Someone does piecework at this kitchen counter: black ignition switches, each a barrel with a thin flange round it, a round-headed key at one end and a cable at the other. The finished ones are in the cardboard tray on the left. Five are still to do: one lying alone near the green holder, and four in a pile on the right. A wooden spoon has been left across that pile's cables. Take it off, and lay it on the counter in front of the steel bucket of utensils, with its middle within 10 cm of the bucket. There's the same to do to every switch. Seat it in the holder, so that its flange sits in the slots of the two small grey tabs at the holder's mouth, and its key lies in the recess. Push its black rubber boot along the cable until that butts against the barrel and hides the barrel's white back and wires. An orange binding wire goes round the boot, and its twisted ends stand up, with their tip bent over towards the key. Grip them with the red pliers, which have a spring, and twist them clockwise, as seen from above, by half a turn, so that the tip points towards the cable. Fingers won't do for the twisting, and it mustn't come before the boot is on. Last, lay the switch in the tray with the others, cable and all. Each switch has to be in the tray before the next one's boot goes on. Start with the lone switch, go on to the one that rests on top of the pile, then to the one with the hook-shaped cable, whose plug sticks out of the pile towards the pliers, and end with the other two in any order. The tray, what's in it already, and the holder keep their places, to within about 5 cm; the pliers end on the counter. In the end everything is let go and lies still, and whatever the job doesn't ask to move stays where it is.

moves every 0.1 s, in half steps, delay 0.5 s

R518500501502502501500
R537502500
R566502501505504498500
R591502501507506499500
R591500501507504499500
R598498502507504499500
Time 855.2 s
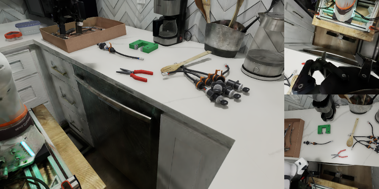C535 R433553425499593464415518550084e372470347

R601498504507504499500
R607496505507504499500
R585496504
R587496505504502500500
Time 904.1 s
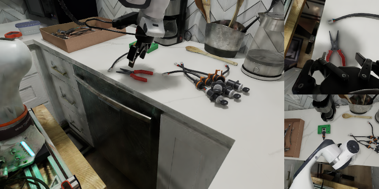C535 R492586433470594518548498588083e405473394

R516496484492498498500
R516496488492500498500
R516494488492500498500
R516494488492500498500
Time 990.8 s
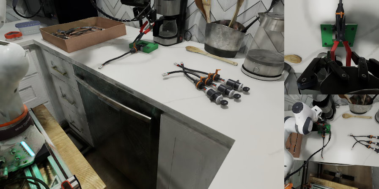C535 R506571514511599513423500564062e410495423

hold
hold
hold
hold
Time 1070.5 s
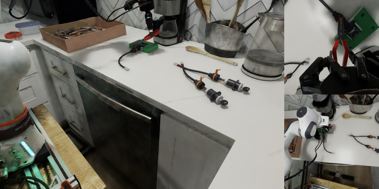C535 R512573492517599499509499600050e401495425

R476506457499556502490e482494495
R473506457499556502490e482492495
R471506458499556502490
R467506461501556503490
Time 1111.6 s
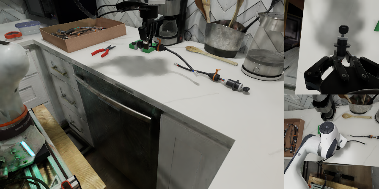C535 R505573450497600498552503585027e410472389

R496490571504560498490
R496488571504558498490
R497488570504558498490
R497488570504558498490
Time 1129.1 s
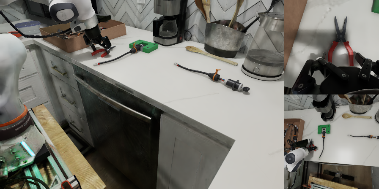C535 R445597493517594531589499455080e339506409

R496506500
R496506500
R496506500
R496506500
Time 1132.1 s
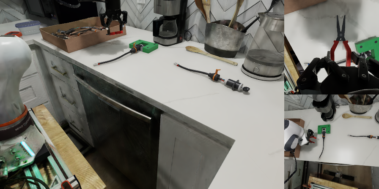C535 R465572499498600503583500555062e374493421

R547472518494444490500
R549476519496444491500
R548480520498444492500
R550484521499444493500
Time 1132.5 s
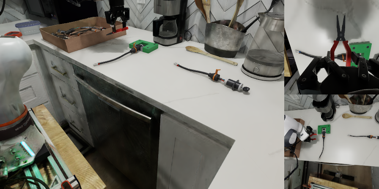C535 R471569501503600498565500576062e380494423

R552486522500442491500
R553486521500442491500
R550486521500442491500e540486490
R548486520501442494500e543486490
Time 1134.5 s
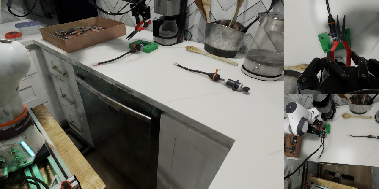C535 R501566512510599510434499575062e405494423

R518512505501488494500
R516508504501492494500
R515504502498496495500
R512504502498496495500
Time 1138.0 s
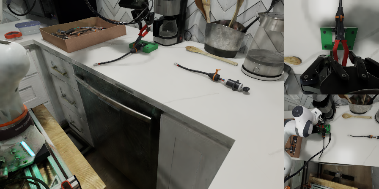C535 R503572512512598514423500564048e406493422

R516512484498530503490
R523512476498542503490
R527512469496552502490
R528512467496556502490
R527514465496560500490
R526514462496560500490
R524514461496562500490
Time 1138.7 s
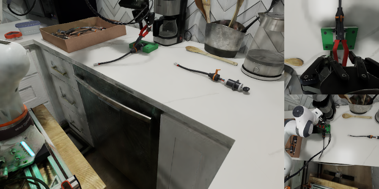C535 R505572510512598514429499570048e406493422

R521514459496562500490
R518514460496562500490e494512510
R515514458496560500490e494510510
R510512458494560499490
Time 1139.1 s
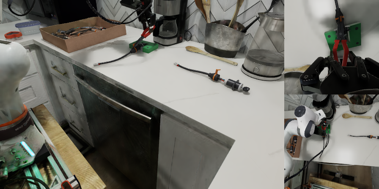C535 R509572505514598511451498587048e406493422

R506512457494560499490
R503510458494560499490
R500510456494560499490
R497510457493560496490
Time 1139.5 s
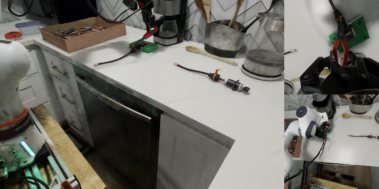C535 R511572498515599506478497598048e404493422

R492510457493560496490
R489508459493560496490
R486508460492560498490e482506508
R483508461492560498490e482506508
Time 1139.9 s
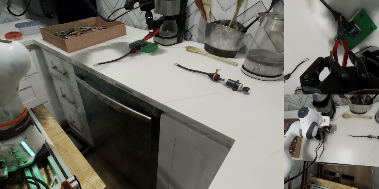C535 R512573491515599501511497599048e402492422

R480508461492558498490
R477508464495558497490
R474506465495558497490
R470506467495558497490
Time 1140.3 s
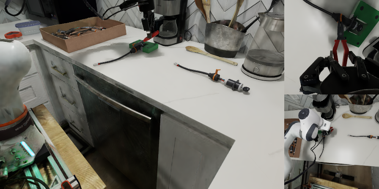C535 R510573484514599496540498592048e400492422

R468504471495558497490
R465502476495558497490
R463502479495558497490
R461502483495558497490
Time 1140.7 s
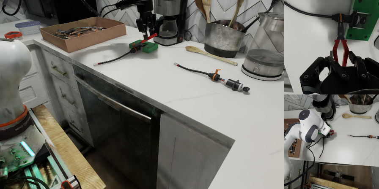C535 R507573478512599492562499579048e397491422

R459500486495558497490
R459500491497558498490e475512511
R457498494497558498490e475512511
R457498499497560498490
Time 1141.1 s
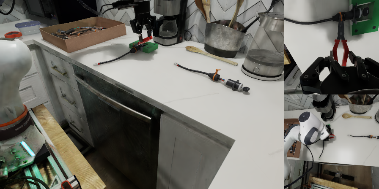C535 R502574473509599488582500557048e394490421

R455496502497560498490
R456496509498560496490
R456494512498558496490
R456494517498558496490
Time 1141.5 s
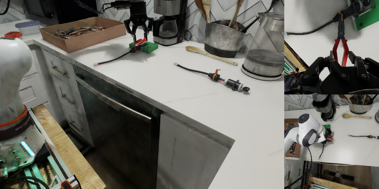C535 R496574469505599485595500531048e390490421

R457494519498558495490
R458492525498560495490
R459492527498560495490e476518514
R462490531498560495490e479518513
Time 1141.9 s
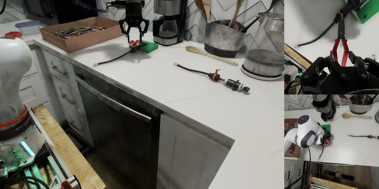C535 R489575468499599483600502502048e387490421

R465490533498556495490
R478490531498544495490
R482490531498538495490
R487490532498536495490
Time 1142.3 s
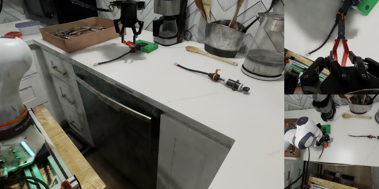C535 R482575468494598483596502474048e384491421

R490488529499530493490
R493488528499528493490
R495488529499528493490e478540531
R498488529499524493490e478544536
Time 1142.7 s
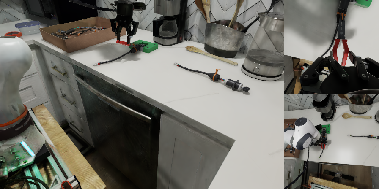C535 R476575470489598485587502451048e382491421

R499488527498522492490
R500488528496522491490
R501488526496520491490
R504486525498518492490e484550537
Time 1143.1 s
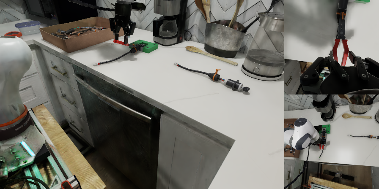C535 R473575472487598486581503442048e380492422

R508486523497514494490e488546534
R511486522497510494490
R512488520496506491490
R512488519496504491490
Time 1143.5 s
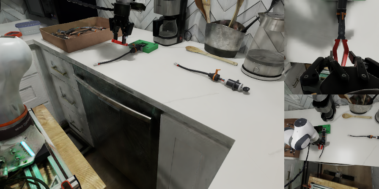C535 R471575473486598488576503435048e378495424

R512488519498504492490
R512486520497504494490
R512488520498504495490
R512492520498502495490
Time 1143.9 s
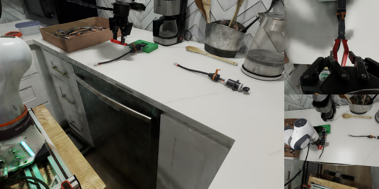C535 R471575473486598488574503433048e377497426

R512496519
R513498514
R511498513
R510498510
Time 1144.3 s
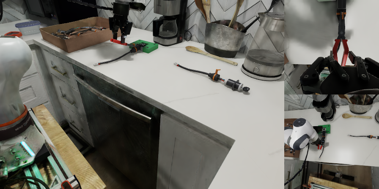C535 R471574473486598487573501432048e376499427

R508498509
R508500507
R508502507
R506502506
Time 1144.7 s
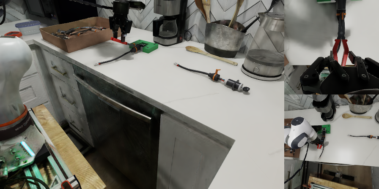C535 R471574475488598485573499431048e376501428

R503500502504500498515
R500496500504500498515
R500496500504500498515
R498498496503500499508e486516508
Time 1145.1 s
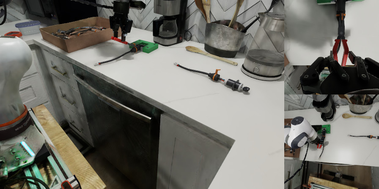C535 R472574475488598486573499431048e377501428

R486482488e479512504
R478466478
R459468484503492495500
R443476495510486490500
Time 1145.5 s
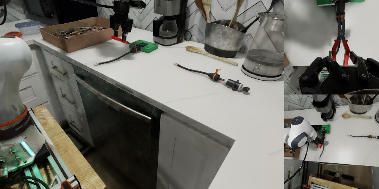C535 R473573475489598487572499431062e376501428

R426508513521478484500
R423538523526474478500e364530460
R425560527531472474500e357542456
R433568522530472471500
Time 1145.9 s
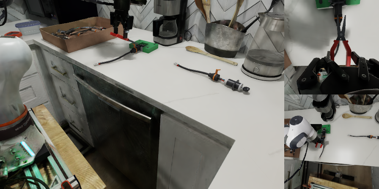C535 R473568475491599489571499429063e373502428

R440570517531472469500
R444566514533474470500
R446568511532474472500
R448572510531476474500
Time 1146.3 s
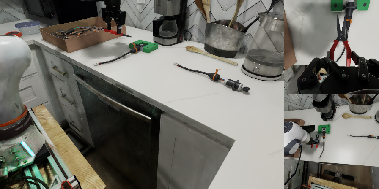C535 R461569485500600505578503438063e358504423

R464560495521482480500
R480568482512488486500
R493574475506490490500
R501574473501492494500
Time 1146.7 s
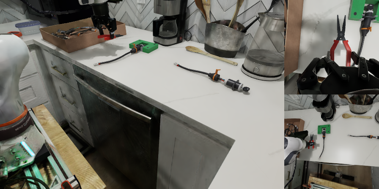C535 R453576493511597522585503447063e344510417

R502570471498494495500e498494492
R504558472498496496500e499490493
R502550476
R500536475
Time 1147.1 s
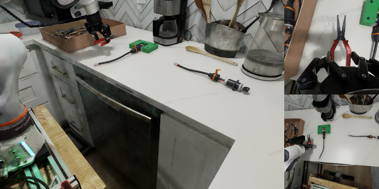C535 R447584496516593533588502452063e336515412

R500526475498494499500
R500518475498494499521
R499516477498494499521
R499516477498494499518
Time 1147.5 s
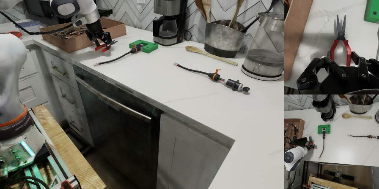C535 R447592496517593534588501453063e335517413

R499516477498494499509
R497492477
R493464484
R513432489494502506500
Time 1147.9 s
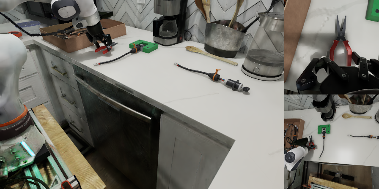C535 R448593496518592534588500453079e335517413

R535408490488506509500
R558426491480512514467
R577450498478516519467
R585472500475518520470e614456567
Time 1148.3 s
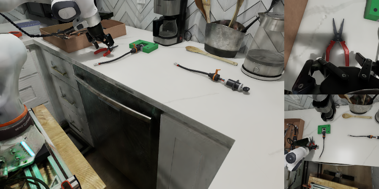C535 R450592494519592534589498454084e336516413

R590484500474518522480e625462568
R588488504474518522489
R579490506474518522500
R570490505475518520500
